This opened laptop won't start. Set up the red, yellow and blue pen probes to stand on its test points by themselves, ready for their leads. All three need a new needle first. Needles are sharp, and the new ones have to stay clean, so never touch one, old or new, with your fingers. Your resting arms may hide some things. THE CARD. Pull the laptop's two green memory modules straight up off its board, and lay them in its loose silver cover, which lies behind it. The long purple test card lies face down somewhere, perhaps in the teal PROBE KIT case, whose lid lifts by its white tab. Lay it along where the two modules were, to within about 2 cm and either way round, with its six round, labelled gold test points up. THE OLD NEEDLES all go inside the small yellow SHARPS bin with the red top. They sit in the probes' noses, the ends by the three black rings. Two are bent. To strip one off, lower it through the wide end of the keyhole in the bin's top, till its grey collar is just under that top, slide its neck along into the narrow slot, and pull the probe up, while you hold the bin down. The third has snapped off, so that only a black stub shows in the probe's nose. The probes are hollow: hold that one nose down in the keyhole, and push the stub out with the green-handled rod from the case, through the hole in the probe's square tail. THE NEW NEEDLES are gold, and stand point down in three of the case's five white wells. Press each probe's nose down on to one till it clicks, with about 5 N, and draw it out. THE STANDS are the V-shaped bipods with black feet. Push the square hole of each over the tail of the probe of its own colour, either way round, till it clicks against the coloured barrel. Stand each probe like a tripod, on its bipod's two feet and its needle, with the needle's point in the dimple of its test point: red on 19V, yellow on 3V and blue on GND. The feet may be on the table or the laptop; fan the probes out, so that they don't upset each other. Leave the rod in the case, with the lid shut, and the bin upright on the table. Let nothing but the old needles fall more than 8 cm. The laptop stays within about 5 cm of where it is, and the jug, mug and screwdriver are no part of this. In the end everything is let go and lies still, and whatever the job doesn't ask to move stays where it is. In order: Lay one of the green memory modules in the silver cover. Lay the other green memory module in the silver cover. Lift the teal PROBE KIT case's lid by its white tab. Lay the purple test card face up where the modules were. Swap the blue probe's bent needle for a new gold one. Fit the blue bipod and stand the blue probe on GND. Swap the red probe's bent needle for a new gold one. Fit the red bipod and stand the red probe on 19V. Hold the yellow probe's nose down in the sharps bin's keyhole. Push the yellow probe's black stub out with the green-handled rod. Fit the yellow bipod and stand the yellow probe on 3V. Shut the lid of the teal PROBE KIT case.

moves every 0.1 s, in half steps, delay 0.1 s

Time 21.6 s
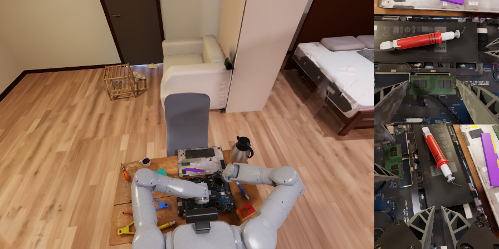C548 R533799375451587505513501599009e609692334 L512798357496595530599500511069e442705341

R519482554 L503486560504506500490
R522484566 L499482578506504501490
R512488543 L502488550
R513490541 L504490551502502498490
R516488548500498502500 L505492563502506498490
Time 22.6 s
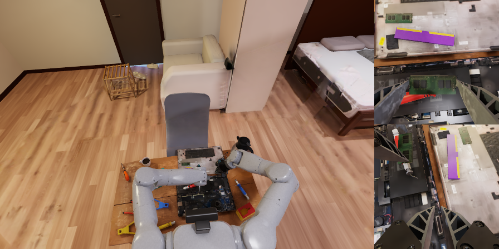C548 R542794395451587506513500599009e604691338 L512795384499594535600501501069e444703342

R496496502 L506500547
R496496502 L504504547502502498490
R496496502 L509510561502506498490
R498496502 L501512576504504500490
L502506546e518512502
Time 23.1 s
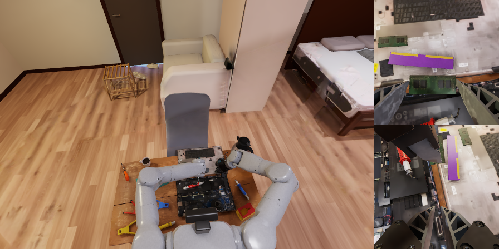C548 R541794395450587506513500599009e604691338 L513797399501593537600500496069e448705343

L504510545504502498490e520518500
L509518559502506496490
L504518569504504498490
L504508547
L507516531502502500490
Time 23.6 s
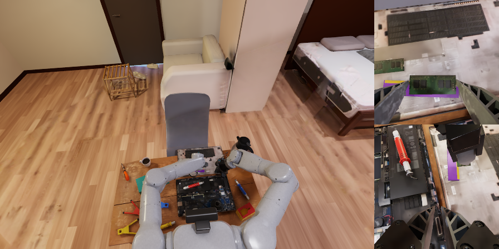C548 R541794395450587506513500599009e604691338 L513801413503592539600501492069e455710343

L508524529
L506524527502502498490
L506518525
L506512521
L507508517502502500490
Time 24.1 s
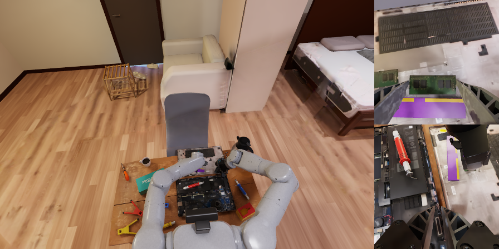C548 R541794395450587506513500599009e604691338 L513807419503592539600501490069e462714342

L507504515
L507498513
L507498509
L507500507
L508504505
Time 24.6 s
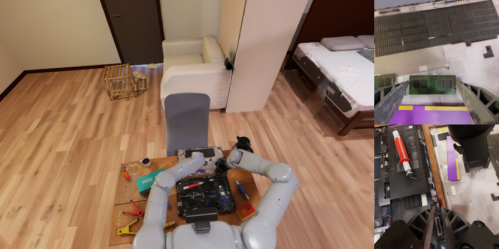C548 R541794395450587506513500599009e604691338 L513810420503592539599501490069e465716342

L507504507
L509500507
L508496505502502498514e498504498
L508496503502502498511e496504500
L506496501500500496509
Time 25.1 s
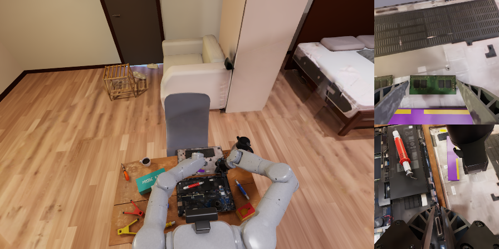C548 R541794395450587506513500599009e604691338 L513812421503592540599502489075e466717341

L510494503
L510494503
L508494503
L502494504
L502496504
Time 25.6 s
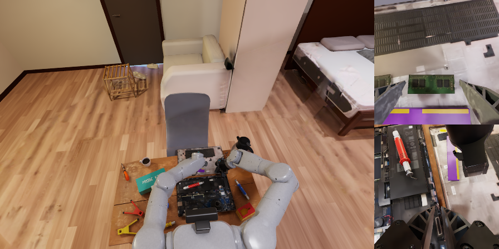C548 R541794395450587506513500599009e604691338 L514811420504592540599501489079e466717341

hold
hold
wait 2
L500478500
L500458500
L485446491499504506460
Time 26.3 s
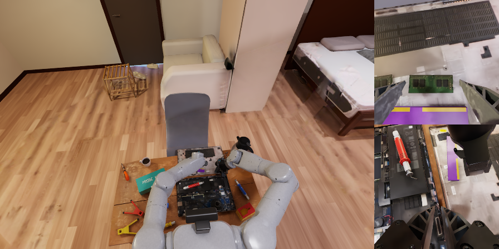C548 R541794395450587506513500599009e604691338 L514809421504592540599501489079e464715341

L468444479499510512460
L464448477499512512462
R475508510500500500533 L458456472499514514482
R452514520500500500533 L451462466498516518493
R440520519500498500520 L447466463498514520500e444480493
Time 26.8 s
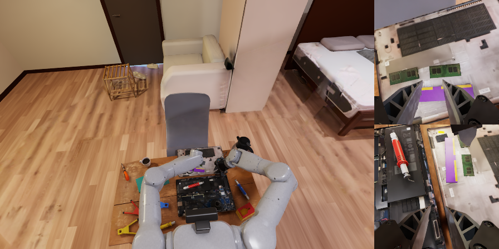C548 R538794397450586507513500599029e602692339 L505796415497592539597511480028e452706343

R438522519498498498505 L447468463500514520500e445486489
R438524519 L451470462500516518500
R438522517 L451470464501516516500
R440524519 L447472465502516518500
R436524521 L443476463502518520500
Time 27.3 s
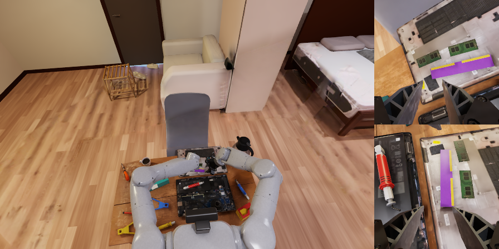C548 R524798403450587506513500599042e590697347 L492789405487591540590528467028e440700341

R440522517 L449480463500516518500
R438522517 L447482465502514520500
R434524520 L443484463504516522500
R438522517 L451488464504516518500
R465514505 L449494463505516516500
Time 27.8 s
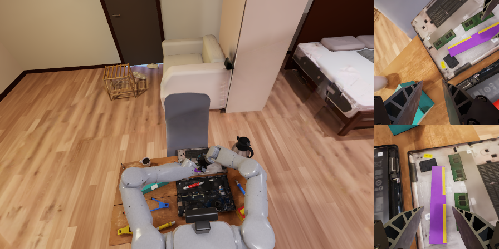C548 R509803409450587506513500599042e576703351 L479784396477586545578544456028e430694337

R488508497 L443496459504518520500
R500504496 L449500463504514518500
R500504498 L451504464505514516500
R500504498 L443506459506516519500
R500504498 L449508461504514518500
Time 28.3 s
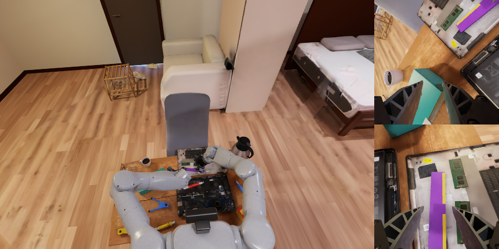C548 R506803410451587506512500599042e573705351 L466784387470579553563558448028e422692332

R500504498 L451514462507514517500
L445516461508518519500e479492482
L448522455505514516500e485490487
L449518461507514517500
L449520461509514517500
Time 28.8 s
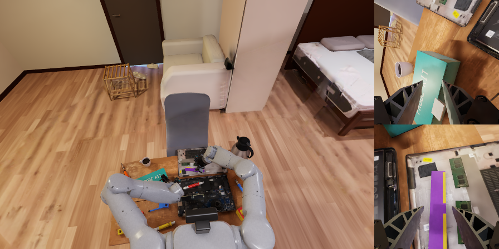C548 R506804410451587506512501599042e572705351 L453787378466570563545571446028e416691328

L451524458507512515500
L472518472501508508500
L476516478501506508500
L477512482505508508500
L476516476503506506500
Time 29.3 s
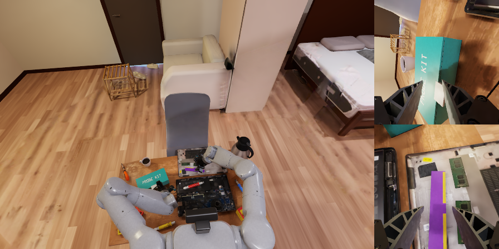C548 R506804410451587506512501599042e572705351 L444791372466562570532578446028e412693324

L482512480501506506500
L485510485502504504500
L487508489502504504500
L489506489
L491504491502502502500
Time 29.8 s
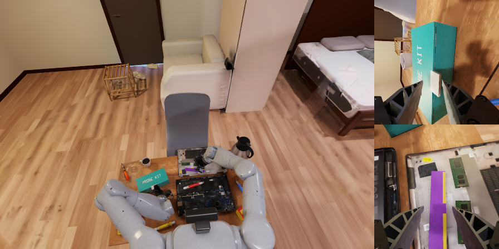C548 R506804410451587506512501599042e572705351 L439793368466559573526580447028e411695323

L493504493504502502500
L493506491502502502500
L493506493502504502500
L494502495e489510487
L496502496e491510489
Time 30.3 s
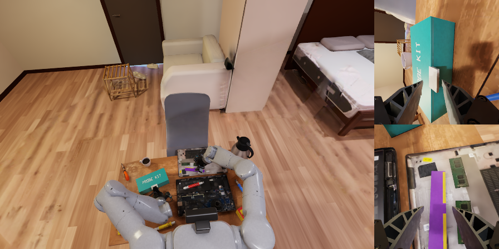C548 R506804410451587506512501599042e572705351 L438794367467557575523582448028e410696322

hold
hold
hold
R500530498 L497506510
R500560498 L494514518
R501552494 L495510516
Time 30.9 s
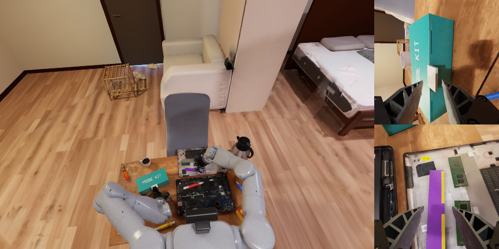C548 R506807410450587506512500599042e571707351 L437795368467557575524582448028e409697321

R499522494 L492518525
L485528539
L485494533490500497500e487478485
L492458517481500492500e471440467
L492430525479498488500
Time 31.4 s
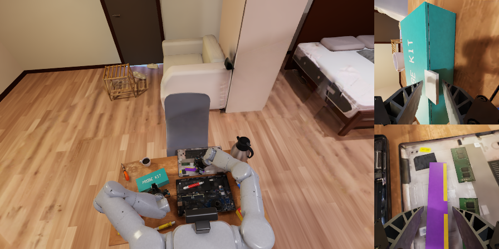C548 R506811410451587506512500599042e569711351 L434798373468563571525578442028e409694321

L489424533477500488500
L487430535485500491500
L482438543485498493500
L478444546477498490500
L477444552485500493500
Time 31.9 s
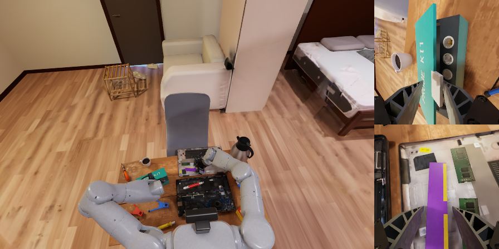C548 R506811410451587506512500599042e569711351 L432785378476581553533558426028e407675313

L473452558485500493500e534442507
L471462558475500490500e542452522
L469460562482500494500
L469472562482500494500
L471486562477500490500
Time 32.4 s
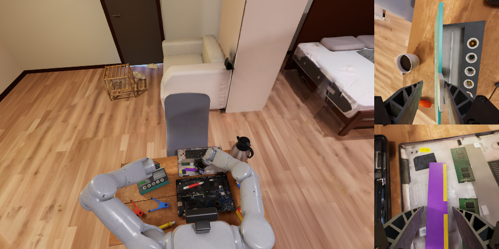C548 R506811410451587506512500599042e569711351 L427775391485592535538538416028e414664316

L469488562480498494500
L473498552484500495500
L482506545484500495500
L481506536486500497500
L487506531490500497500e518536530
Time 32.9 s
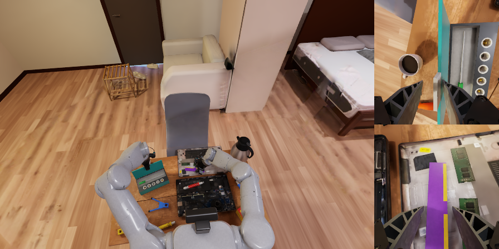C548 R506811410451587506512500599042e569711351 L421774403492598518540519410028e423668327

L488506525492500497500
L494504520494500497500
R500502498500500502460 L495504516496500498500
R500502498500500502460 L497504514
R502502496500500500472 L497506512496500498500
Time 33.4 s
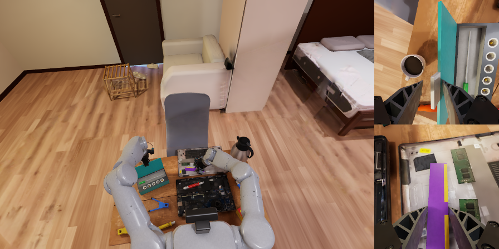C548 R506811410450586506512500599029e569711351 L419775407495599512541513409028e427675332

R502502496500500500472 L499504510
R502502496500500500472 L497504512496500500500
R502502498 L499504510494500497500
R502502498 L499504508
R502502498 L500502504
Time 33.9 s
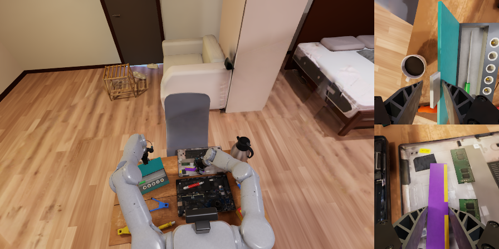C548 R506811410450586507513500599029e570711351 L418776409496600507541508409028e430679335

hold
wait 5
R502466498 L505474494504500502500
R502432498 L507448489
R497420512499502516490 L515444491503498486516
R492428521497506530490 L526456496500496472516
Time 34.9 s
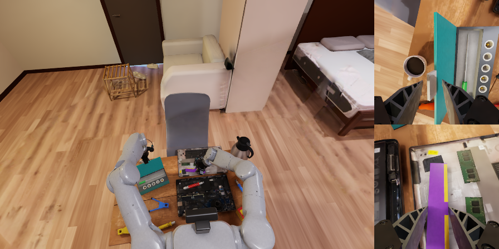C548 R506806407449586503511503599029e573707351 L420770409498600509541509409031e428676333

R499458514495508536490 L532478499497494466509
R499474510495510540490 L536490503499494464500
R501480506493510540490 L536502497499494462500
R500478502491510539490 L539500495497494462500
R498472502493510540490 L539500493497494462500
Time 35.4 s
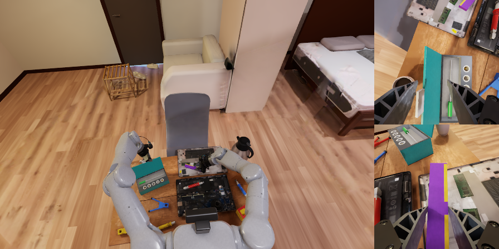C548 R505798406425566501514514598029e581712348 L431766408530595508545493411043e424679331

R498470498493510540490 L541500491499494462500
R501464494493510540490 L541498487499494462500
R501462492493510540490 L545496486499496462500
R501456488493510540490 L546498482499496464500
R499452486493510540490 L546498478499494462500e466534477
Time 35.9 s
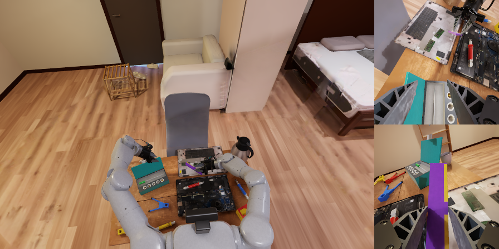C548 R504791402407536502513528595029e585721343 L443764405561579509543477413043e419686329

R498446480493510540490 L548496474497494462500e464534473
R498442476493510540490 L551494472497494460500
R498434472493508540490 L553492468499496460500
R501430470493508540490 L551496464501496462500
R501452484496506524490 L530500476500496478500
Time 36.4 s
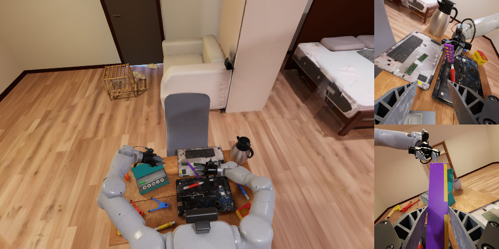C548 R503778393400502507507540592029e592726337 L457762399584552512535463414043e411694323

R501456484496506520490 L528498476500498480500
R500434478495508530490 L538490473500496472500
R500442478496506526490 L535498471498496476500
R502446478496506524490 L533498471500498478500
R500432476496508528490 L539492469502498474500
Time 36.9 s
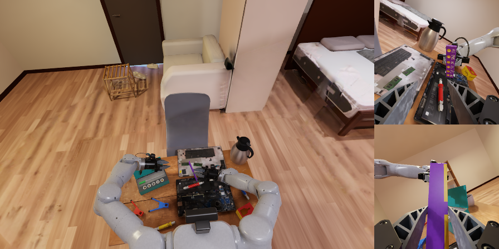C548 R503767386402482511501546589029e599728332 L466760393593533515529456415043e407698318

R501434470496506526490 L539496467500496476500e484530475
R501434470496506526490 L539496467500496478500e484530475
R501432470496506526490 L541492465502498476500
R499430468496506526490 L543492464500498474500
R501452484499506516490 L528498476499498484500
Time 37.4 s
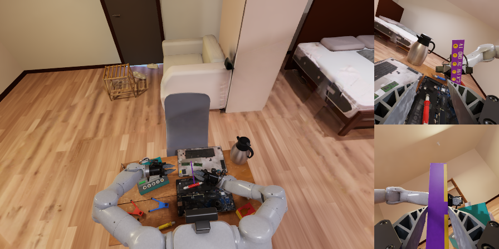C548 R502752376409461516494550586029e604728327 L476758385598511518521453414043e404704313

R502476498501502506490 L533498471500498482500
R505486510 L545490464502496476500
R503488512 L550496456500498476500
R503488512 L526496476499500486500
R501488510 L522498482499500490500
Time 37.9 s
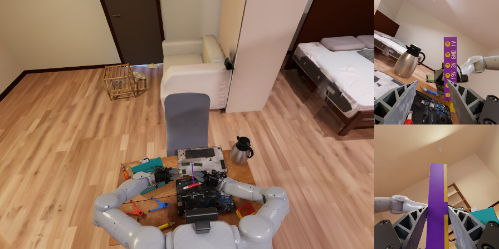C548 R502749373411457517492551586029e606728325 L486756378598493520514450414043e403709311

R501488510 L526494480501498488500
R501490508 L528498476499500488500e499522490
R501494506 L522496482499500490500e499520490
R500496504 L517498485501498492500
L513498487
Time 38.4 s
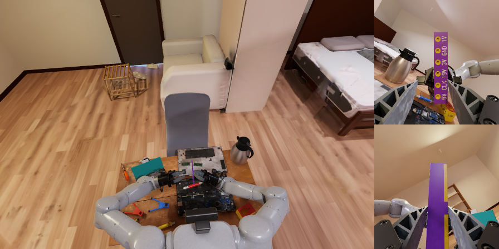C548 R502748374412456517492550586029e606728325 L491755373596483520510450414043e404713310

L511498491500500496500
L509498493500500496500
L509500491498500496500
L511498491500500496500
L511498493500500496500
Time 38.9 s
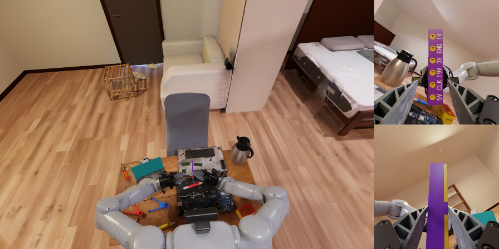C548 R502748375412456517492550586029e606728326 L494755371596480521508450414043e404714309

L508498495
L504500496
hold
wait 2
L516500501
L526500502
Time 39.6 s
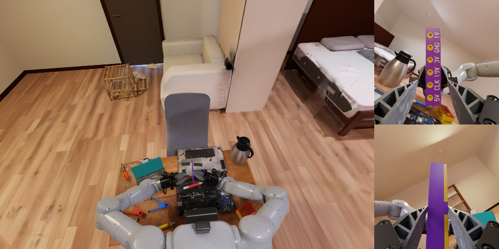C548 R502748375412456517492550586029e606728326 L495754371595478521508450414043e404715310

L528498498
L522500498
L518500500
L516500499
L514500499
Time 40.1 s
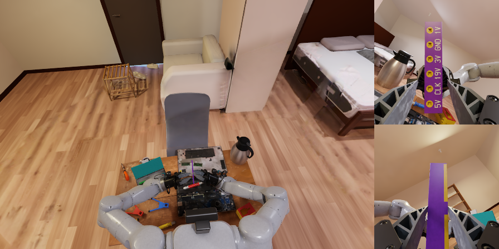C548 R502748375412456517492550586029e606728326 L501754371595478521508450414043e406715312

L512500499
L512500499
L512500499
L510500499
L506500499500500500460
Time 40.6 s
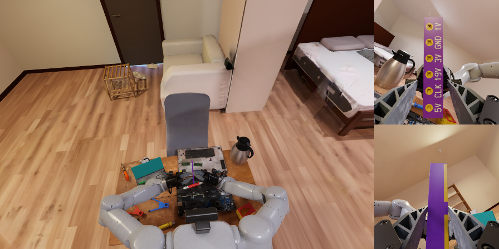C548 R502748375412456517492550586029e606728326 L504754371595478521508450414043e407716313

L502500498500500500460
L500500498500500500471
L500500498500500500472
L500500498500500500472
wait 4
R502500500500502500514
R502500500500502500514
R502502500498500500511
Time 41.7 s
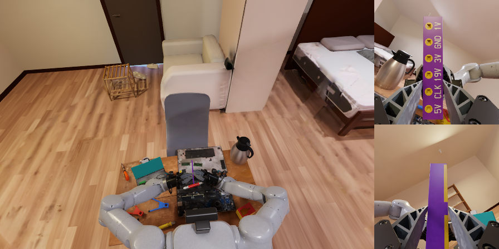C548 R502747375412456518493550586035e606728325 L504754371595478521508450414029e407716313

R502504500
R502504500
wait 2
R530506499506498495500 L489512493501504512490
R558510499513494487500 L475526482504506524490
R550508506511498489500 L477518488504502518490
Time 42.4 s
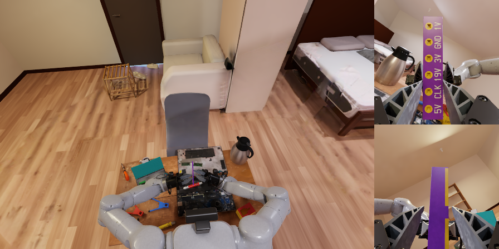C548 R506748374411458515492548587041e607727325 L503757369597484519509451413029e406714312

R526506502515496485495 L487518487504504522490
R511512491524490478495 L494530477505510533490
R514512499528492474500 L490528479507510535490
R516512501530494475500 L490526481507508535490
R518514502530494476500 L491524483507508535490e486478481
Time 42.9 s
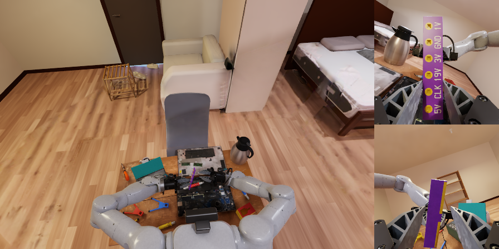C548 R512752372404473502493532595037e611721325 L500765364599510513516458411029e402707309

R520514502530494476500 L491524483507510535490e487482483
R522516504530496475500 L493522487509508533490
R524516506530496476500 L495522488509508533490
R526518506530496476500 L495526486507510533490
R526520506532498477500 L495528488507510535490
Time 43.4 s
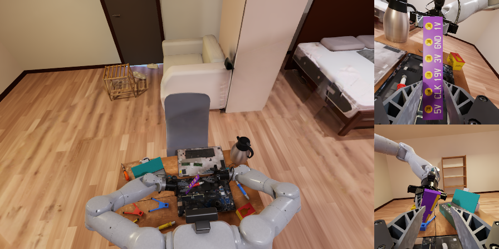C548 R517758372400497493493507599037e614714324 L498773360591541506520469407029e400701307

R528518506532496477500 L497530490507510535490
R528520506530496476500 L501528490507510535490
R529520511532496479500 L499532492507510535490
R530520507532496479500 L501532490507512533490e512498519
R531520509530496478500 L499536492507512535490e516502523
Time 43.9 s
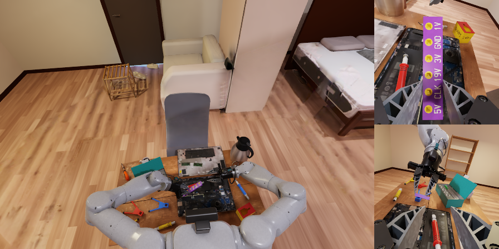C548 R524765373403521492487480597037e617709322 L496782357573569502521481404029e402697311

R532520507530496478500 L503536494507510533490
R533522509532496479500 L505538494507510535490
R536520507532494479500 L503538494507512535490
R536520507530494478500 L505538494507512535490
R536520507530494478500 L502540498507512535490
